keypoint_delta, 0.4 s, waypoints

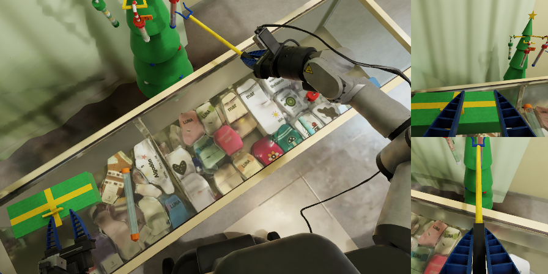R 131 828 474, -59 65 48, 63 0 78, 16. L -363 774 -10, -34 6 94, 93 -9 35, 47. Camera 910, 0 97 25, 100 0 0

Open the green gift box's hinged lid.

R501500501508499510488500485 L495500491502509501494506497
